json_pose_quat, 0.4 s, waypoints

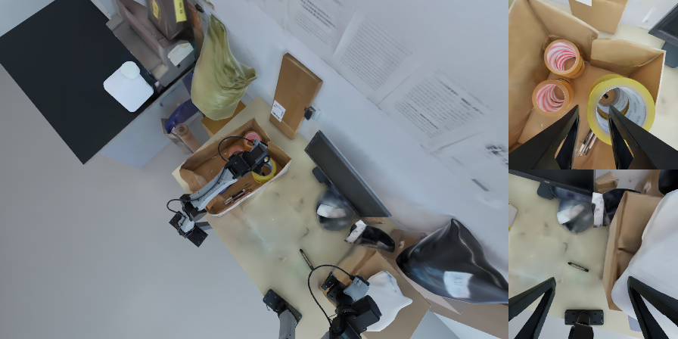R 273 -350 306, 47 1 -88, 3 -100 0, 98. L 477 222 218, 43 5 -90, 15 -99 2, 42. Camera 265 62 1235, 16 13 -98, 61 -79 0
{"right": {"position": [0.273, -0.350, 0.306], "rotation": [0.004, -0.970, -0.012, -0.244], "gripper": 0.098}, "left": {"position": [0.477, 0.222, 0.218], "rotation": [0.009, -0.972, -0.076, -0.222], "gripper": 0.042}}

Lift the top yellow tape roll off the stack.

{"left": {"position": [0.477, 0.223, 0.171], "rotation": [0.019, -0.974, -0.081, -0.212]}}
